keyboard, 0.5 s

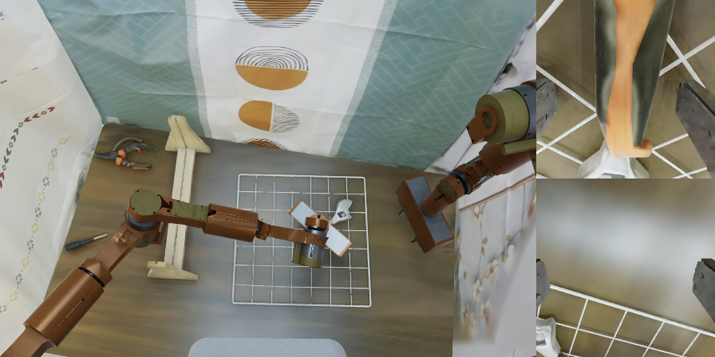R 343 1100 284, 1 100 0, 33 0 -95, 62. L 143 1183 290, 16 97 18, -74 0 67, 51. Camera 1206, 0 94 35, 100 0 0

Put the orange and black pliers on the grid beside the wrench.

R> x1 L> a10 r50 w18 i11 e16 l2 x1
